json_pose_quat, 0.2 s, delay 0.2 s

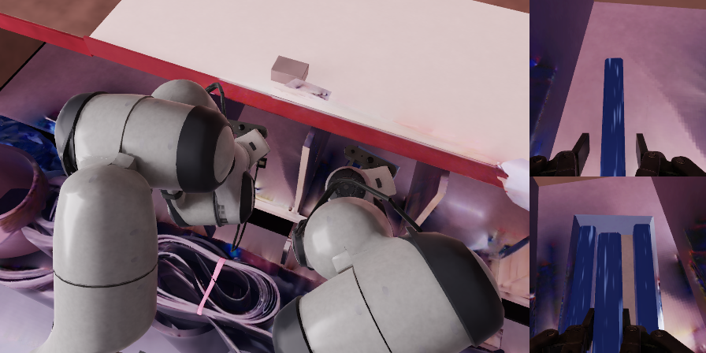R 597 1 101, 49 -12 -86, -22 -97 0, 30. L 621 315 74, 56 7 -82, 11 -99 -1, 50. Camera 43 58 1047, 48 16 -86, 33 -95 0
{"right": {"position": [0.597, 0.001, 0.101], "rotation": [0.032, 0.959, -0.108, 0.259], "gripper": 0.030}, "left": {"position": [0.621, 0.315, 0.074], "rotation": [0.020, -0.953, -0.050, -0.297], "gripper": 0.050}}

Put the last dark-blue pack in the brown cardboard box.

{"right": {"position": [0.598, -0.001, 0.098], "rotation": [0.034, 0.959, -0.108, 0.260], "gripper": 0.000}, "left": {"position": [0.621, 0.317, 0.075], "rotation": [0.019, -0.953, -0.055, -0.298]}}
